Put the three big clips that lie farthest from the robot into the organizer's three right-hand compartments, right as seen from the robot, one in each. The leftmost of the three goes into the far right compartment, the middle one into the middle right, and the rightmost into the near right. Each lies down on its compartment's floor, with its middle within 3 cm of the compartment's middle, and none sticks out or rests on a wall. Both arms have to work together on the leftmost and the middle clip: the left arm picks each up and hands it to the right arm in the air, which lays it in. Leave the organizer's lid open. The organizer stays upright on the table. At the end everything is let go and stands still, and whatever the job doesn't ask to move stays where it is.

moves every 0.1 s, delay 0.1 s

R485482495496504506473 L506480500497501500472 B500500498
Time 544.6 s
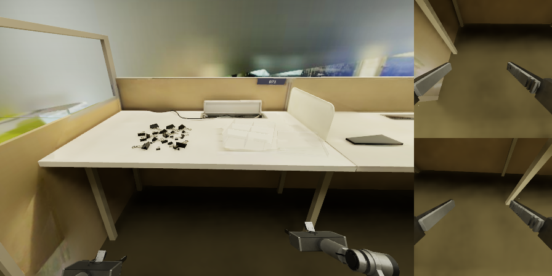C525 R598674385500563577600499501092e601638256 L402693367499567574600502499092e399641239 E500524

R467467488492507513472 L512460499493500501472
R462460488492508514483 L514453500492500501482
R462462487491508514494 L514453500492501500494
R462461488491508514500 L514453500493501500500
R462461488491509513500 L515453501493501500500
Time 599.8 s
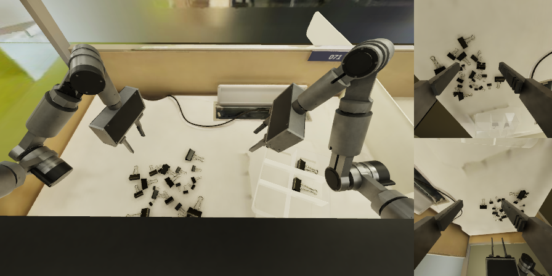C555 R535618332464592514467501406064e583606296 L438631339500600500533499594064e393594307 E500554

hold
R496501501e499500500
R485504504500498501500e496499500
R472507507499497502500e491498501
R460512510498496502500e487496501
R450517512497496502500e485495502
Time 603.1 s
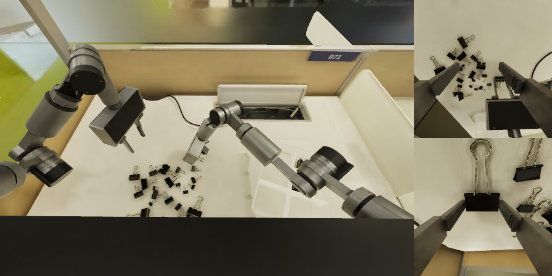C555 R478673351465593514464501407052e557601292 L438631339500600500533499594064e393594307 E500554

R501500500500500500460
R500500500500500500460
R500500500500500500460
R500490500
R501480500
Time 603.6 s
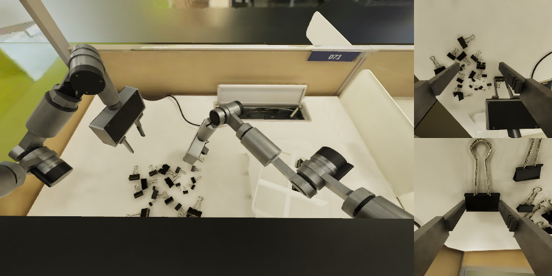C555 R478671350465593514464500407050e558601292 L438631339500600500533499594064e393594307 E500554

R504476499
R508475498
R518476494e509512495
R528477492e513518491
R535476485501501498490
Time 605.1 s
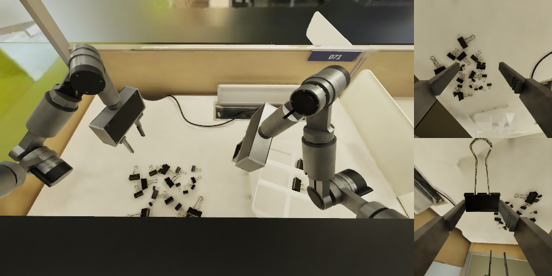C555 R525627325479594525463516408050e572612288 L438631339500600500533499594064e393594307 E500554

R504497498
hold
hold
R506505498499500501490e505505497
R519518494496501502490e519516489
R537533488494501503490e536528477
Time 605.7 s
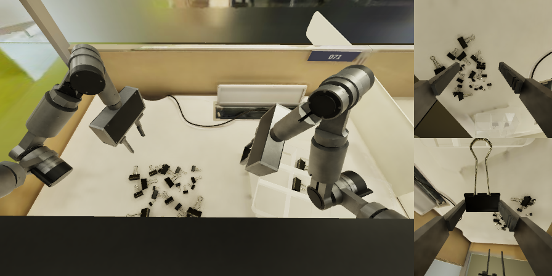C555 R531627322478595523462514408050e577615284 L438631339500600500533499594064e393594307 E500554

R553544478493501504490e552535462
R564549467492502503490e561535449
R570546459493502500490e565528441
R569538453495501497490e563517438
R561528454496499496490e556507442
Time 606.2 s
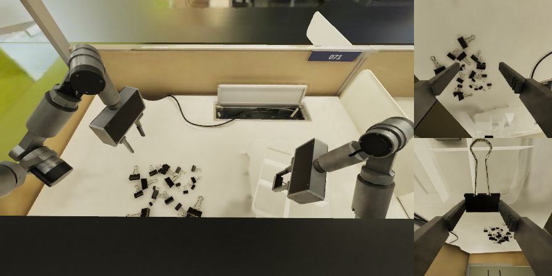C555 R560648306475596513461503408050e601629264 L438631339500600500533499594064e393594307 E500554

R547518461497498496490e543500453
R529510475498498497490e526498471
R512504491e510498490
R502501498
hold
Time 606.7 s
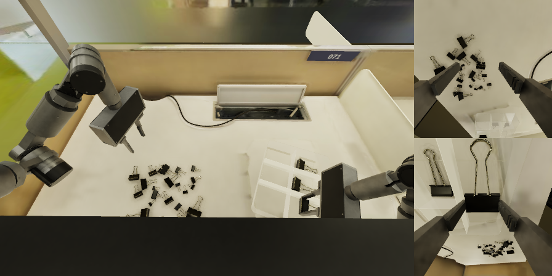C555 R577656292479597509463501407050e618630245 L438631339500600500533499594064e393594307 E500554

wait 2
R500505500
R501512500
R501514500
R501514500
R501511500
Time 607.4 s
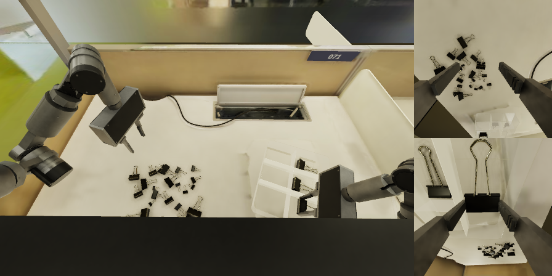C555 R577660293479597510463502407050e619630241 L438631339500600500533499594064e393594307 E500554

R501511499
R500513499
R500514500
R500514500
R500511499
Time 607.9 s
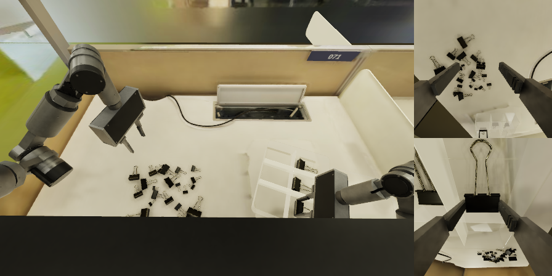C555 R578666293479597510463502407050e620630235 L438631339500600500533499594064e393594307 E500554

R500509499
R500510500
R500506500500500500514
R501501500500500500509
R500500500500500500505
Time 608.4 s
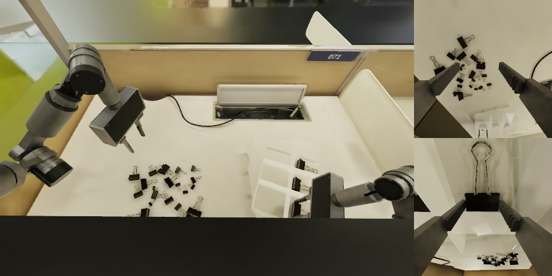C555 R578671292479597510463502407057e621630232 L438631339500600500533499594064e393594307 E500554

hold
hold
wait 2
R500485500
R501471500
R500467501
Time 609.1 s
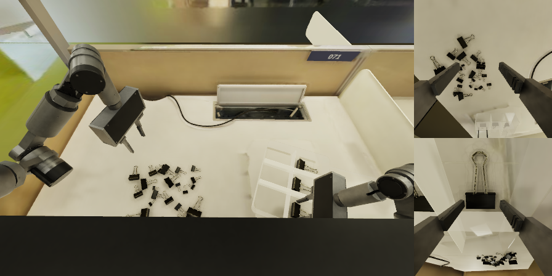C555 R578667292480598509463501407059e620629235 L438631339500600500533499594064e393594307 E500554

R499467501
R507468516502500500500
R514470530504500500500
R509483519503500500500
R502496505
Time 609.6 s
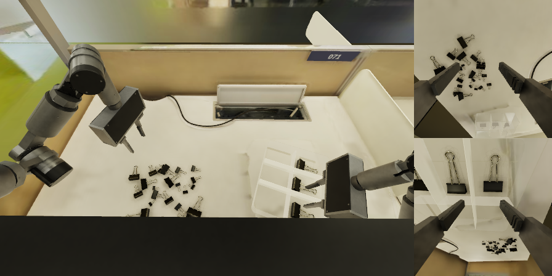C555 R581651299479597513463504407059e619628251 L438631339500600500533499594064e393594307 E500554

hold
hold
hold
hold
hold
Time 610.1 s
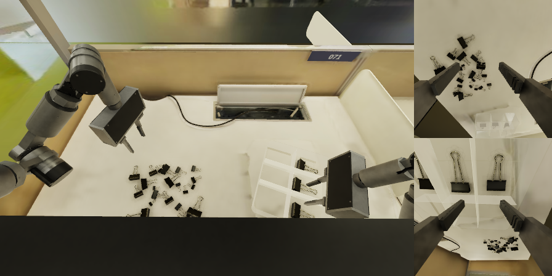C555 R581650300479597514463505407059e619628253 L438631339500600500533499594064e393594307 E500554

hold
hold
hold
hold
hold
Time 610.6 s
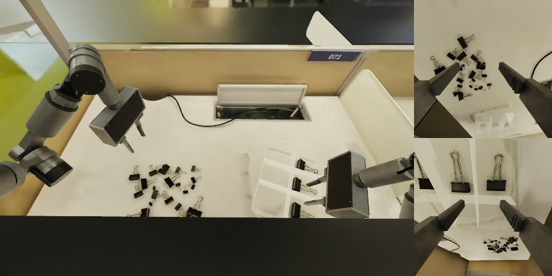C555 R581650300479597514463505407059e619628253 L438631339500600500533499594064e393594307 E500554

hold
hold
hold
hold
hold
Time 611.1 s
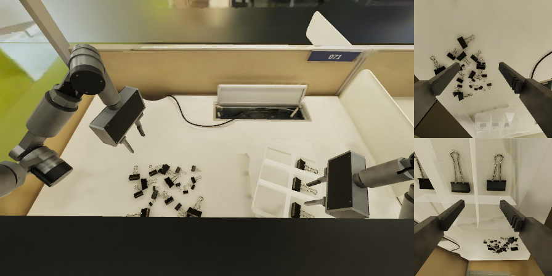C555 R581650300479597514463505407059e619628253 L438631339500600500533499594064e393594307 E500554

done
